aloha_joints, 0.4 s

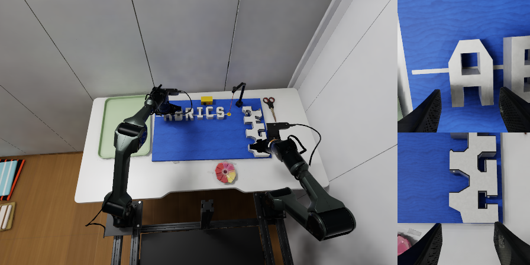R joints 8 58 -31 -9 41 15, 231 -297 174, 49 0 -87, 0 -100 0, 50. L joints -19 135 -110 5 57 -19, 489 143 62, 21 0 -98, -6 -100 -1, 52. Camera -169 14 1057, 47 -3 -88, -6 -100 0
[-0.339, 2.357, -1.915, 0.084, 0.999, -0.333, 0.52, 0.137, 1.010, -0.547, -0.166, 0.715, 0.254, 0.50]

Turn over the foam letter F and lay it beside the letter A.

[-0.215, 2.194, -1.707, -0.038, 0.938, 0.185, 0.44, 0.137, 1.010, -0.547, -0.166, 0.715, 0.254, 0.50]
